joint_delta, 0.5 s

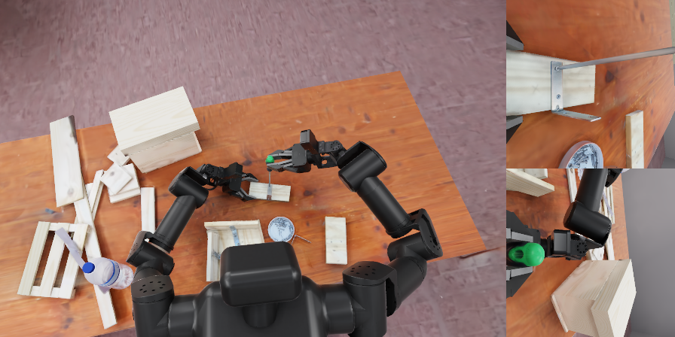R joints -32 -46 27 -112 -39 36 54, 453 -75 230, 12 91 -39, 99 -14 -3, 25. L joints -33 22 -42 -75 1 7 -72, 440 -9 18, -15 -81 -57, -98 19 0, 64. Camera -10 0 1226, 41 -1 -91, -7 -100 -2

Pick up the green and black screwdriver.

R645513380325404637187475 L500500500500500500500459
